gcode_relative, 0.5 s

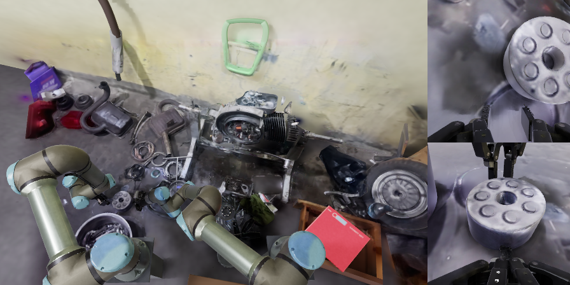R 374 474 20, 7 71 -71, 100 -9 0, 0. L 383 649 35, -5 -30 -95, -78 -59 22, 42. Camera -114 -8 1547, 52 -1 -85, -1 -100 0

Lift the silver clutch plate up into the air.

T1 G91 G1 X0.6 Y3.2 Z-2.6 A0.0 B0.0 C0.0 S0.0
T2 G91 G1 X6.0 Y4.7 Z-0.2 A-2.3 B6.2 C18.3 S41.7
